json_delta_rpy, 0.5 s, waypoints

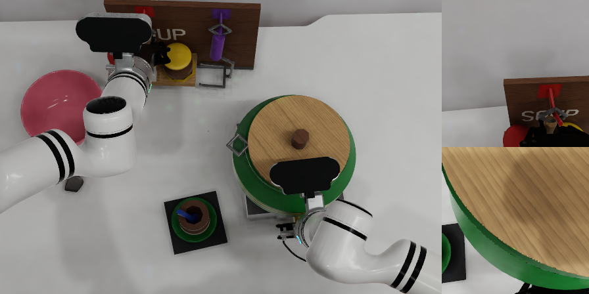R 279 -131 26, 21 2 -98, 8 -100 0, 10. L 581 118 151, 73 -6 -68, -7 -100 0, 16. Camera 99 11 1040, 31 -1 -95, -4 -100 0

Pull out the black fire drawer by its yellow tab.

{"right": {"position": {"x": -31.3, "y": -2.7, "z": 0.0}, "grip": 0.00}, "left": {"grip": 0.00}}
